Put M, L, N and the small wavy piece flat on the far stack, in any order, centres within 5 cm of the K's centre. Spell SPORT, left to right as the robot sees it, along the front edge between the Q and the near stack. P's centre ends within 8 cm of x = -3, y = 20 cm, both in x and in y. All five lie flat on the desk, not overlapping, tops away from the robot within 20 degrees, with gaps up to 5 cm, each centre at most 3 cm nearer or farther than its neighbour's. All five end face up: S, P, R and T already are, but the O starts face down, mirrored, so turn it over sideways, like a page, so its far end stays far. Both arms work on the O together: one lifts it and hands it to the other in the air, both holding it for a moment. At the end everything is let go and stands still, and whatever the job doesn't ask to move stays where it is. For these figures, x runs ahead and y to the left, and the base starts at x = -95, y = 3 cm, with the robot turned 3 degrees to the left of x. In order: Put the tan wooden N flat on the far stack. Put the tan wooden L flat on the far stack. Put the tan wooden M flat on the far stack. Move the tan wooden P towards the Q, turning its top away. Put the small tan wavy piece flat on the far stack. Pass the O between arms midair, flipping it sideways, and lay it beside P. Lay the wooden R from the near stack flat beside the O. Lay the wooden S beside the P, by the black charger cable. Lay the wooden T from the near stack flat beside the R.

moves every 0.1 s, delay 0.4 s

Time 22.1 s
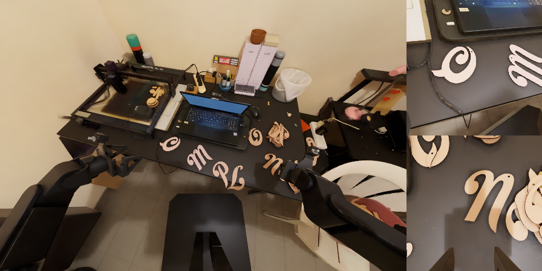C559 R583628289517585550590507458030e626580221 L430617298552559562584478451099e396584192

R511545518485516507500
R507549514496507501500
R498543498496504502500
R496535491495503502500
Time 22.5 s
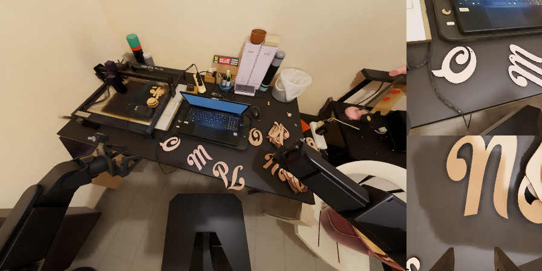C559 R585643297504600509571503430030e621586237 L430617298552559562584478451099e396584192

R500517496e487511492
R498507497e490508494
R495505497
R495504497
